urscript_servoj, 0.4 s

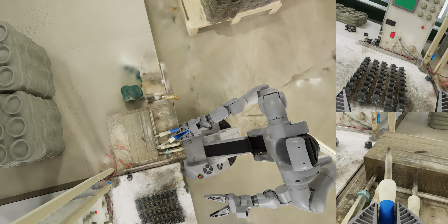R joints -103 -14 7 -161 19 -70 3, 445 -172 111, 81 23 -54, 27 -96 -1, 23. L joints 141 -18 -8 -168 -16 30 -12, 364 253 184, 95 -1 -33, 10 -94 32, 119. Camera 523 -195 1444, -4 -11 -99, -97 23 2
servoj([-1.7987, -0.2522, 0.1263, -2.8033, 0.3250, -1.2145, 0.0503]) # right
rq_move(206) # right
servoj([2.4535, -0.3074, -0.1474, -2.9267, -0.2853, 0.5207, -0.2135]) # left
rq_move(3) # left

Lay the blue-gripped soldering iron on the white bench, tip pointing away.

servoj([-1.7159, -0.2249, -0.1033, -2.7873, 0.3077, -1.2513, -0.1687]) # right
rq_move(255) # right
